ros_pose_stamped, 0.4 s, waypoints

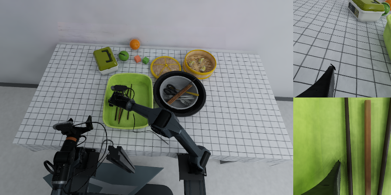R 319 112 22, 32 -2 -95, -5 -100 0, 91. L 172 308 117, 93 5 -37, 13 -97 19, 100. Camera -107 -42 908, 47 1 -88, 4 -100 1
right_pose: {position: {x: 0.3187, y: 0.1116, z: 0.0221}, orientation: {x: 0.986, y: -0.023, z: 0.162, w: 0.004}}
right_gripper: {position: 0.0908}
left_pose: {position: {x: 0.1721, y: 0.3083, z: 0.1175}, orientation: {x: 0.820, y: 0.105, z: 0.561, w: 0.042}}
left_gripper: {position: 0.0998}

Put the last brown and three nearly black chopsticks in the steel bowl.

right_pose: {position: {x: 0.3217, y: 0.1096, z: 0.0191}, orientation: {x: 0.986, y: -0.027, z: 0.163, w: 0.009}}
right_gripper: {position: 0.0499}
